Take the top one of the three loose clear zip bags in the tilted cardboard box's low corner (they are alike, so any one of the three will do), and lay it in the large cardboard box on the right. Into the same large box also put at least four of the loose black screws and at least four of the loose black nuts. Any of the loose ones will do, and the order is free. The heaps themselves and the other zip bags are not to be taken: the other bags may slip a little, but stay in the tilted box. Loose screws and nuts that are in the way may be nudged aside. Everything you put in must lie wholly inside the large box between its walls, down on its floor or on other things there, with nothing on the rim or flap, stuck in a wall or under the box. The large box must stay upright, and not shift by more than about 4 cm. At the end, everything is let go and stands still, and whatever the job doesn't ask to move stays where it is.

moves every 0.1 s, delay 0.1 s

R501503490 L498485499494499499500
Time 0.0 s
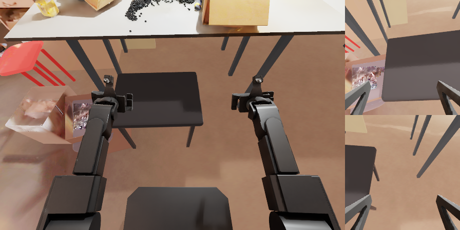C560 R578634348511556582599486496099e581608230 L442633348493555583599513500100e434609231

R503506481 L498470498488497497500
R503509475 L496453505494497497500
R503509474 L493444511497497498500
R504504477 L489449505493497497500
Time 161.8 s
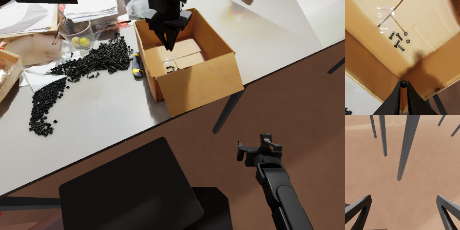C560 R582649303511556582599486496099e583599190 L501577352502600501592499461009e441503312

L517532517
L514533514
L511534512
L507534508
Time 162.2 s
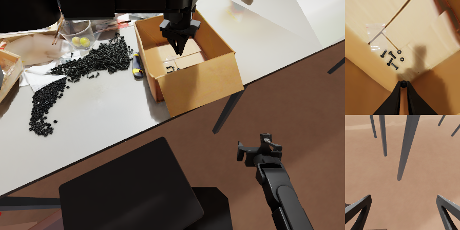C560 R582649303511556582599486496099e583599190 L509587359502600501592499462009e451510315

L504531504
L502526502
L501516501
L501514499
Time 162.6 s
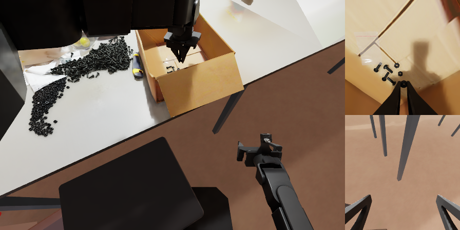C560 R582649303511556582599486496099e583599190 L510597361501600500593499463009e456517315

L501514499
L501517497
L502516497
L501514498
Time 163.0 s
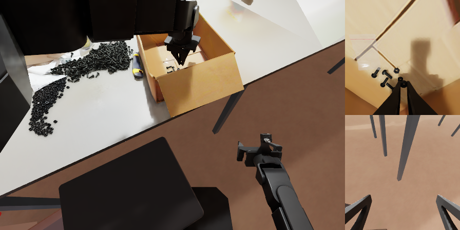C560 R582649303511556582599486496099e583599190 L510601362501600500593499463009e458520315

L501512498
L501513497
L501513497
L502510497499500501514
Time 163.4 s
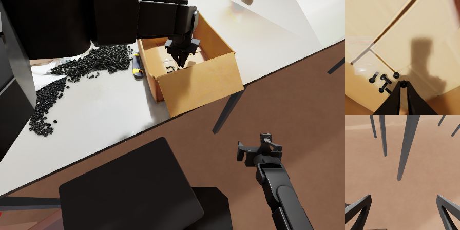C560 R582649303511556582599486496099e583599190 L510603362501600500593499463009e458521315

L501507497499500501510
L501505497499500501507
L501505497
L501505497
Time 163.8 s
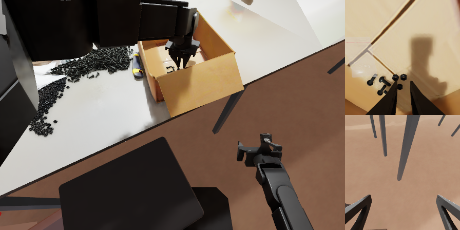C560 R582649303511556582599486496099e583599190 L511604362501600500593499463019e459522315

L501505497
L501505497
L500503498
hold
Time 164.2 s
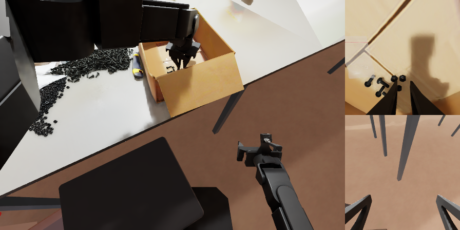C560 R582649303511556582599486496099e583599190 L511606362500600500593499463018e460523315

hold
hold
L497476498
L494452497
L486435495502503499500
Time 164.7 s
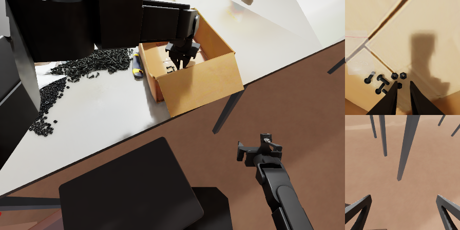C560 R582649303511556582599486496099e583599190 L511602358499600496593500463018e457519315

L472429498504501499500
L469448491
L474465487501502498500
L475475483500504498500
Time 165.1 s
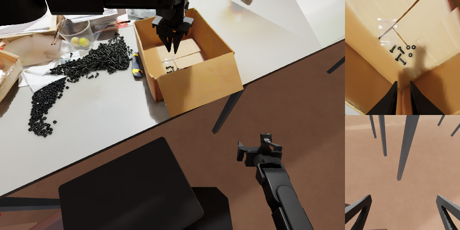C560 R582649303511556582599486496099e583599190 L500583357499600499593501463018e444506313

L471476485501504499500
L468476487502504499509
L468479487502504499509
L467484485501504499505
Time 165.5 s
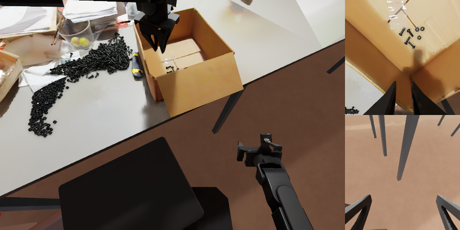C560 R582649303511556582599486496099e583599190 L491578351500600499591500459024e433502310

L465486484501503500500e467480483
L465488484501503500500e468480482
L465488485502504501500
L465492485502503500500
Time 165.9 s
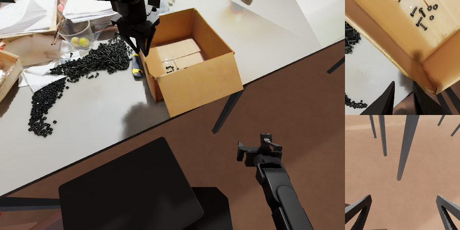C560 R582649303511556582599486496099e583599190 L477575345500600499589500454026e419497303

L464494483501503500500
L466494484501503500500
L468494485502503499500
L468496485502503499500
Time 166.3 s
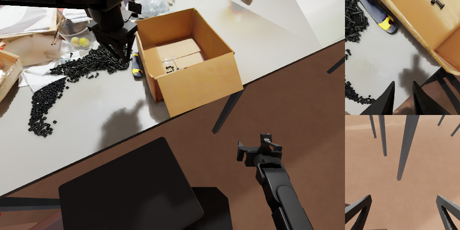C560 R582649303511556582599486496099e583599190 L464576338500600499587500450026e408496296

L467497484501502500500
L468497485501502500500
L469498485501503499500
L468499485501503499500
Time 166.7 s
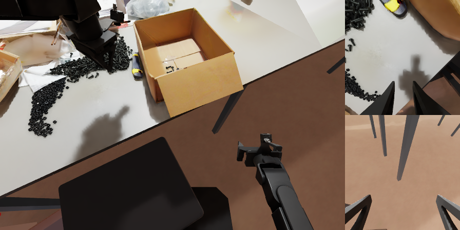C560 R582649303511556582599486496099e583599190 L454578333500600499584500446026e399497289

L467500485
L468500485502502500500
L468501485502503500500
L468502484501502499500e473511468
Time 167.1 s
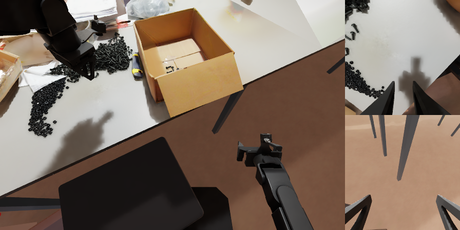C560 R582649303511556582599486496099e583599190 L439581327499600499581500442026e388499279

L468503485501502499500e474513467
L471508483501501497500
L469511481500502499500
L468512481
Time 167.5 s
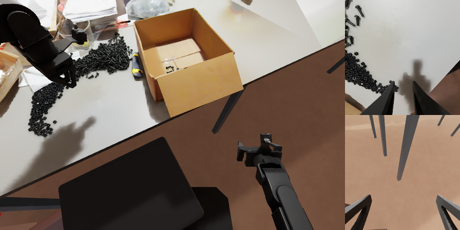C560 R582649303511556582599486496099e583599190 L427584322499600501578501438026e380502268

L468514481499501500500
L468515482499501500500e484513471
L467515484500500499500e485513471
L467515486
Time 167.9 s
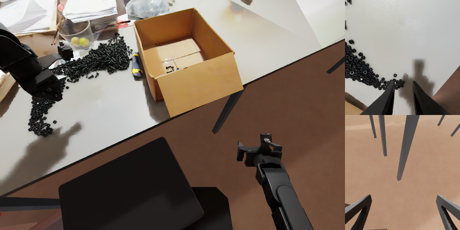C560 R582649303511556582599486496099e583599190 L417591314500600499574500433026e375505259

L467512489501497500500
L478509491500497501500
L483513491499497501500
L488515494
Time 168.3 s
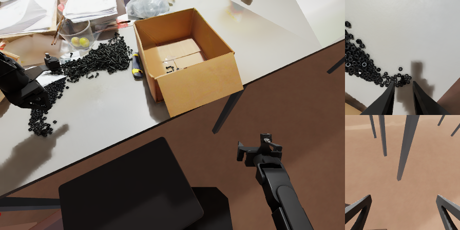C560 R582649303511556582599486496099e583599190 L409594312500600501575501434026e373508254

L486518492
L487514493e497508493
L490511495e497508494
L493507498
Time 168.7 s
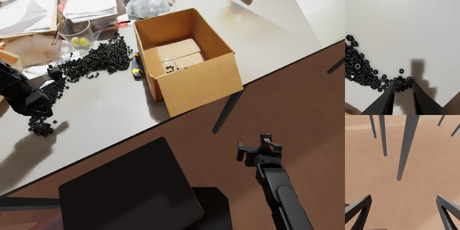C560 R582649303511556582599486496099e583599190 L407601309499600499575500434026e373510254

L494504501
L495504502
L496505501
L496505500
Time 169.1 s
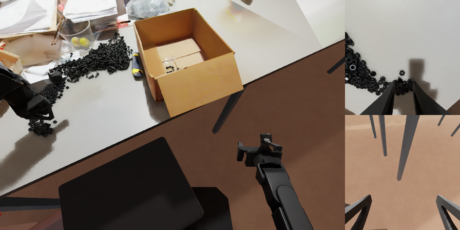C560 R582649303511556582599486496099e583599190 L405604309500600500576500435026e373511254

L497504500
L498502500
hold
hold
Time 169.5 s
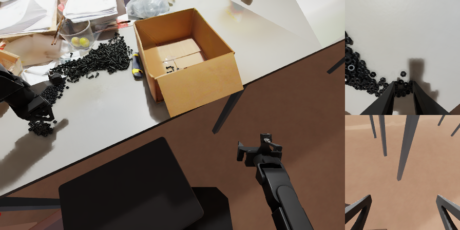C560 R582649303511556582599486496099e583599190 L405605309500600500576500435026e373512254

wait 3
L500505501
L499510500
L500512499
L500510499
L500508499
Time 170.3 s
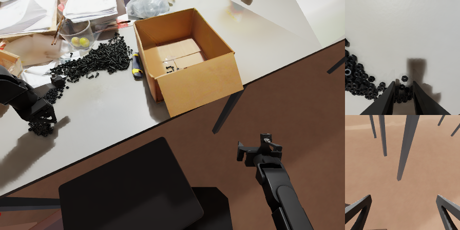C560 R582649303511556582599486496099e583599190 L404609309500600501576501435026e373513256

L500508499
L500508499
L500506499
L500504500
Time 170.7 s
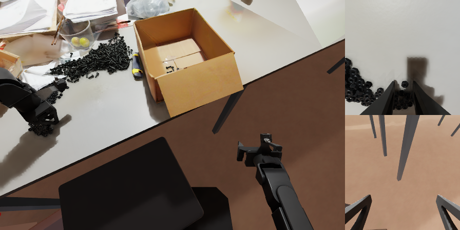C560 R582649303511556582599486496099e583599190 L404612309500600500576500435026e374514257

L500504500
L500503499
L500501498
hold
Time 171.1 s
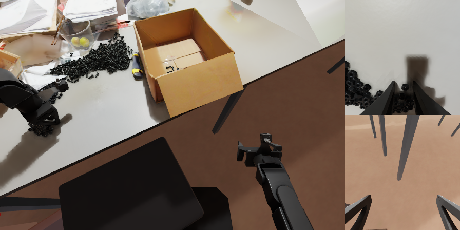C560 R582649303511556582599486496099e583599190 L404613309500600500576500435026e374514258

hold
L500500499500500500474
L500500499500500500474
L500500499500500500489
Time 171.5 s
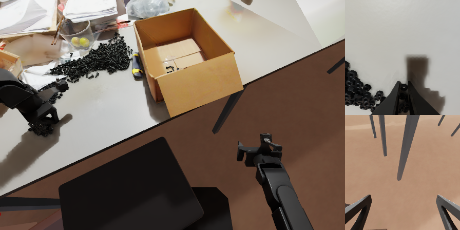C560 R582649303511556582599486496099e583599190 L404613310500600501576501436009e374514258

L500500498499500500493
L500500499499500500493
L500500499500500500493
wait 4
L506487502
L511474505
L521466513
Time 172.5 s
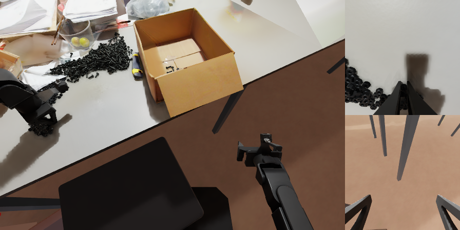C560 R582649303511556582599486496099e583599190 L404611308497600496577499436009e374514258

L527462521504501498493
L530464521504501498493
L533466523505502498493
L535467522504503497493
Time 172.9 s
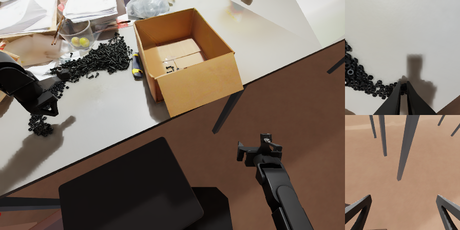C560 R582649303511556582599486496099e583599190 L413601312497600497578500437009e375511260

L533468522504502498493
L533469523504502498493
L536469522504503498493e509496517
L535470522504502499493e510496518
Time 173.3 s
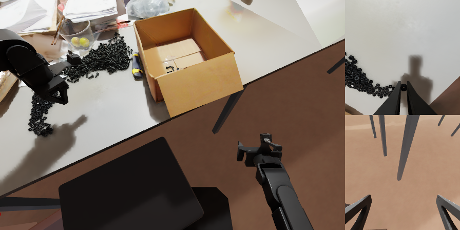C560 R582649303511556582599486496099e583599190 L422594317498600497578499438009e378510265

L536472520504502498493
L535474519503503498493
L535471521504502498493
L535471523504502498493
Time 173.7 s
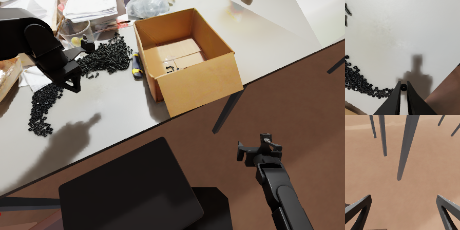C560 R582649303511556582599486496099e583599190 L433588323498600497578500437009e382509273

L536473521503502498493
L535474523504501499493e523481525
L535475523504501498493e525478525
L530476524504501500493
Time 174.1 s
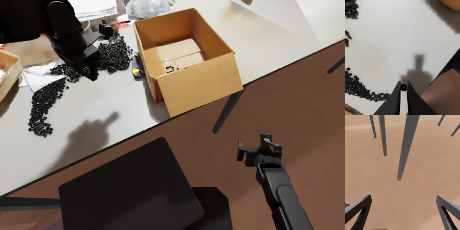C560 R582649303511556582599486496099e583599190 L447581329500600497577498436009e390506283

L530480522
L532482521
L533480523503500499493
L534479524503500499493e531480520
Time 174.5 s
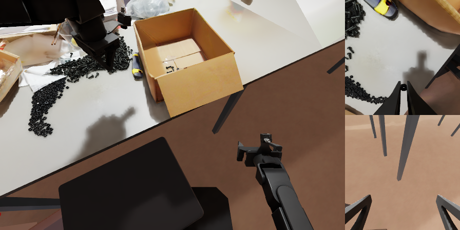C560 R582649303511556582599486496099e583599190 L458578334499600497576499435009e400502292

L535480525504500499493e534478520
L532482526504500501493
L532488522
L532492522
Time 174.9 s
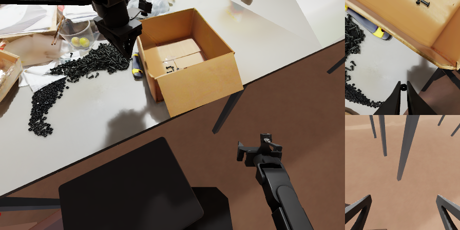C560 R582649303511556582599486496099e583599190 L473574343498600499576500435009e414498301

L534494521
L536500519e536495516
L536506518e537498515
L528510519
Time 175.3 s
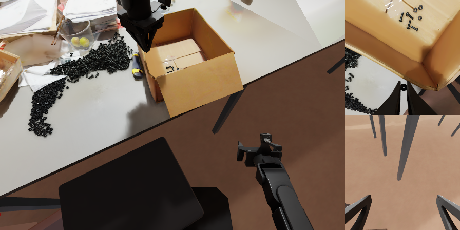C560 R582649303511556582599486496099e583599190 L484575348500600499576500435009e425498306

L528511519
L526520514
L526524512
L521526511
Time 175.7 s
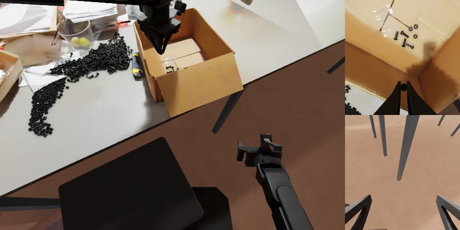C560 R582649303511556582599486496099e583599190 L495583354499600499576500435009e438503311

L516527510
L511529508
L508526506
L507520504
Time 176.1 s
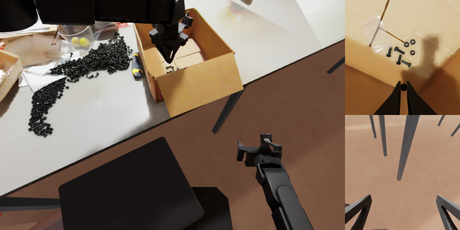C560 R582649303511556582599486496099e583599190 L499594357499600500576500435009e444510314

L505515504
L505512503
L504510502
L504509501
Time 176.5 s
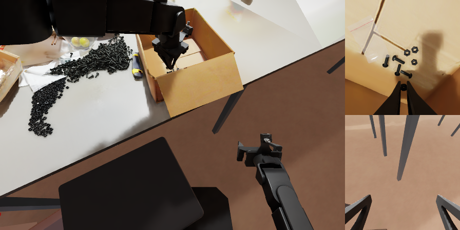C560 R582649303511556582599486496099e583599190 L500601357499600499577500436009e447515314

L505506502
L505506502
L504503502
L503504501
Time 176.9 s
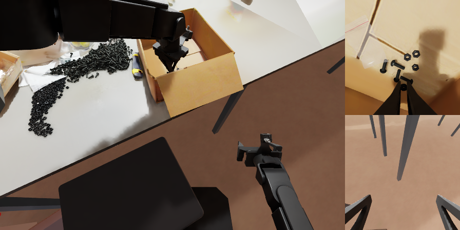C560 R582649303511556582599486496099e583599190 L500604358499600499577500436009e448517315

L504504501
L504504501
L504502501501500499514
L504499501501500499511
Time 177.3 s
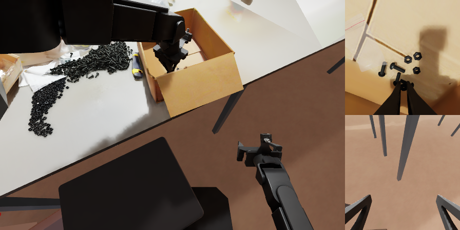C560 R582649303511556582599486496099e583599190 L500606358499600500577501436010e448519315

L504498500500500499508
L504498500
L504498500
L504498500
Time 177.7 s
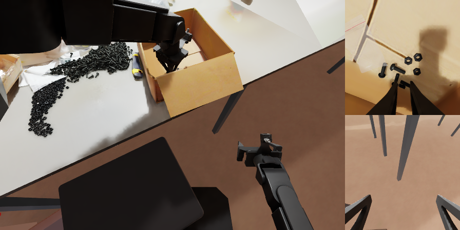C560 R582649303511556582599486496099e583599190 L500606358499600500577501436018e448519315

L503499500
L503499500
L502499500
hold
hold
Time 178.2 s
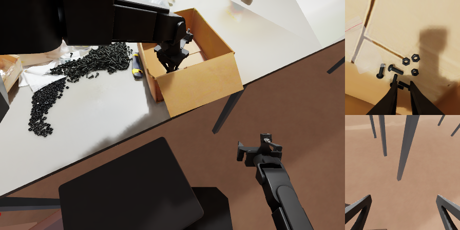C560 R582649303511556582599486496099e583599190 L501606358500600500577500436018e449518315

hold
L500484501
L500469501
L500447503
L501429505503501499500
L497424507503501499500
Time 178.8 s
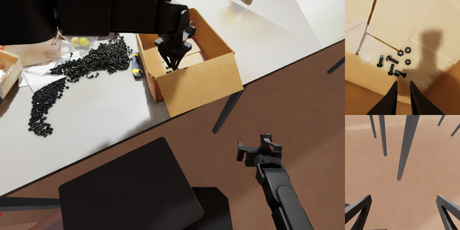C560 R582649303511556582599486496099e583599190 L503592357499600498577500436018e448511314

L495429504
L496451502
L496468502
L494485500
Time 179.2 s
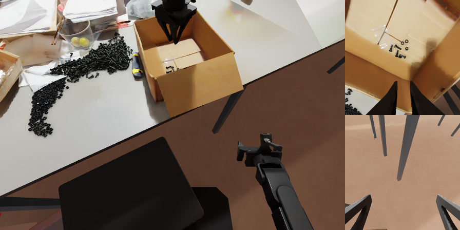C560 R582649303511556582599486496099e583599190 L503574358500600499576500435018e445500312

L494491501
L495491501
L495491501
L495491501
L495491501
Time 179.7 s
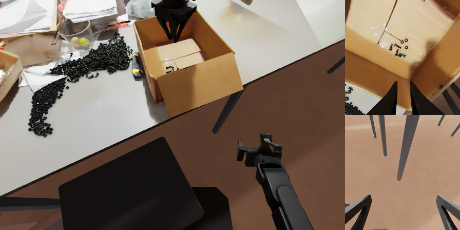C560 R582649303511556582599486496099e583599190 L503573358500600499576500435018e444499312

L495492502
L498496501
hold
hold
